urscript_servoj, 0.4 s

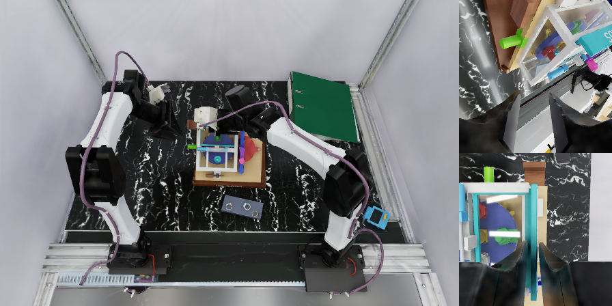R joints 42 106 92 -26 -14 -54, 379 52 217, 41 67 -62, 84 -2 54, 14. L joints -1 106 97 -70 38 -7, 347 190 205, 15 -63 -76, -2 -78 63, 36. Camera -178 10 968, 51 1 -86, 0 -100 -1
servoj([0.7266, 1.8424, 1.6026, -0.4488, -0.2362, -0.9374]) # right
rq_move(215) # right
servoj([-0.0258, 1.8430, 1.6973, -1.2190, 0.6691, -0.1294]) # left
rq_move(149) # left

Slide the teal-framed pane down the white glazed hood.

servoj([0.7230, 1.8427, 1.6166, -0.4147, -0.2348, -0.9407]) # right
rq_move(220) # right
rq_move(148) # left
